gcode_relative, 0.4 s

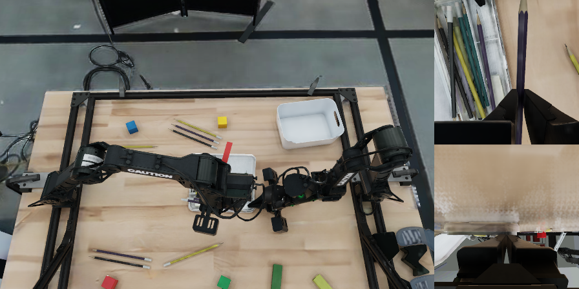R -35 -108 21, -8 87 -49, -100 -9 0, 0. L -56 4 114, -3 -10 -100, -97 24 0, 5. Camera -302 -3 1035, 42 0 -91, -2 -100 -1

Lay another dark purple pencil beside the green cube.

T1 G91 G1 X-0.4 Y0.6 Z0.3
T2 G91 G1 X-43.1 Y9.5 Z-26.3 A2.8 B0.7 C10.3 S0.0
